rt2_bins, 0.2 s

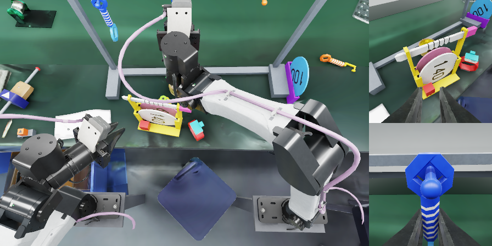R 485 32 281, 100 1 -1, 1 -100 -1, 16. L 202 191 188, 71 -56 -43, -62 -78 -1, 20. Camera 55 3 715, 30 2 -95, 2 -100 -2

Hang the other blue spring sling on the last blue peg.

0 128 128 128 129 128 128 166 128 128 128 128 128 128 199
